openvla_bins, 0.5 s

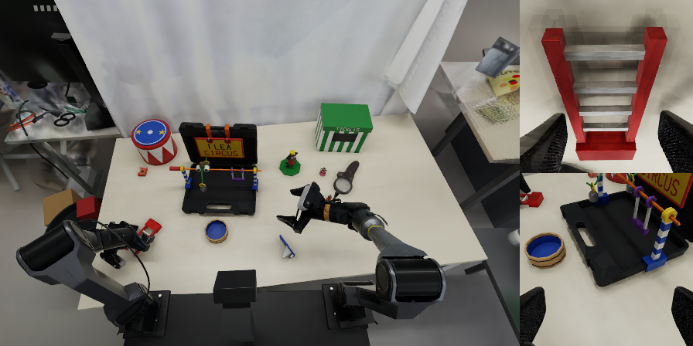R 90 101 859, -77 -6 63, 45 -75 49, 94. L -416 217 964, 26 10 96, -86 -43 28, 69. Camera 950, 0 -54 -84

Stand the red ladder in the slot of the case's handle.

128 128 128 128 128 128 245 128 127 128 128 128 126 98
